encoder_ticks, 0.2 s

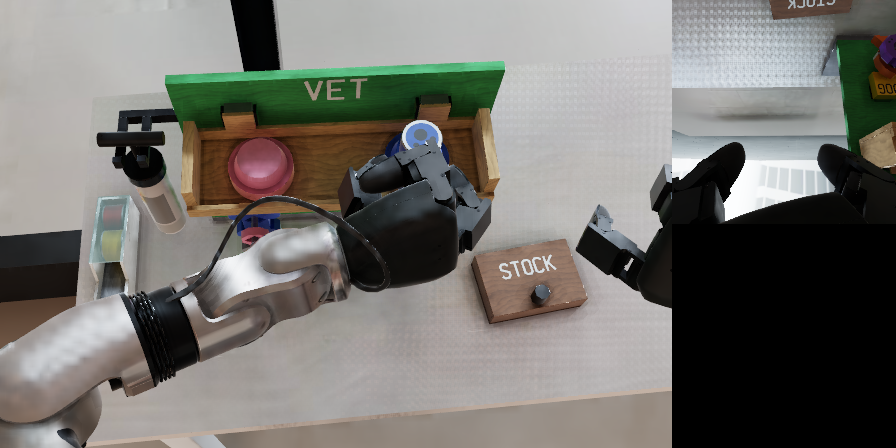R joints -44 -105 68 -11 -61 2 -60, 297 -228 232, 79 -1 -61, 1 100 0, 55, tips -14 49 130, -16 114 128, -47 42 59. L joints -76 47 -79 -12 81 11 17, 340 -43 257, 91 -24 -33, -26 -97 -2, 49, tips 10 54 126, 10 112 133, 45 42 55. Camera 51 56 776, 43 -4 -90, -10 -100 0
1552,852,2819,1922,1354,2066,1367,55,-14,49,130,-16,114,128,-47,42,59,1187,2587,1146,1914,2974,2174,2236,49,10,54,126,10,112,133,45,42,55

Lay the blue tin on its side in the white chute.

1552,852,2819,1922,1354,2066,1367,60,-14,49,130,-16,114,128,-47,42,59,1182,2549,1147,1985,2972,2170,2269,55,10,55,126,10,111,133,45,42,55
